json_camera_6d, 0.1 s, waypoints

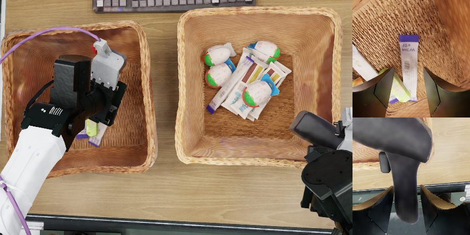R 245 104 592, 13 -37 92, 99 9 -11, 40. L -162 -34 837, 26 -29 92, 89 43 -11, 45. Camera 855, -11 -3 -99
{"right": {"position": [0.245, 0.104, 0.592], "rotation": [0.046, -0.926, -0.376, 0.990, 0.092, -0.107], "gripper": 0.040}, "left": {"position": [-0.162, -0.034, 0.837], "rotation": [0.366, -0.853, -0.372, 0.894, 0.433, -0.115], "gripper": 0.045}}

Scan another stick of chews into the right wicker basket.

{"right": {"position": [0.245, 0.103, 0.592], "rotation": [0.044, -0.926, -0.374, 0.989, 0.092, -0.112], "gripper": 0.000}, "left": {"position": [-0.162, -0.034, 0.843], "rotation": [0.364, -0.853, -0.373, 0.894, 0.433, -0.117], "gripper": 0.046}}
